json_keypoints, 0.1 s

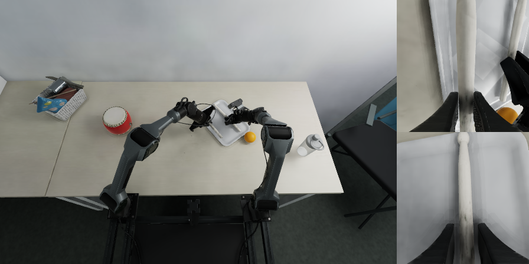R 469 -203 24, 39 51 -77, 59 -78 -22, 23. L 408 -86 73, 16 -52 -84, 51 -68 52, 13. Camera -138 -23 999, 47 -1 -88, 1 -100 2
{"right": {"points": [422.9, -264.1, 115.9, 456.5, -186.2, 28.5, 482.1, -219.5, 19.1]}, "left": {"points": [388.6, -23.8, 173.2, 416.4, -97.9, 81.5, 399.4, -75.1, 64.0]}}

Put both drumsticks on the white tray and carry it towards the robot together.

{"right": {"points": [431.1, -276.0, 134.9, 464.6, -194.3, 50.9, 490.0, -226.8, 40.2]}, "left": {"points": [396.0, -51.8, 163.6, 419.8, -119.5, 66.9, 409.4, -105.7, 56.8]}}
